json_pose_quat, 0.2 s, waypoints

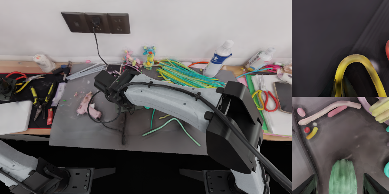R 280 79 41, 24 4 -97, 20 -98 1, 52. L 360 688 4, 20 54 -82, 98 -7 19, 8. Camera 59 4 557, 46 1 -89, 2 -100 -1
{"right": {"position": [0.280, 0.079, 0.041], "rotation": [0.009, -0.987, -0.102, -0.123], "gripper": 0.052}, "left": {"position": [0.360, 0.688, 0.004], "rotation": [0.128, -0.680, -0.668, -0.273], "gripper": 0.008}}

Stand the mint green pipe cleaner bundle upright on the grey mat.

{"right": {"position": [0.280, 0.077, 0.040], "rotation": [0.006, -0.987, -0.103, -0.121]}, "left": {"position": [0.359, 0.686, 0.002], "rotation": [0.130, -0.685, -0.665, -0.269], "gripper": 0.000}}
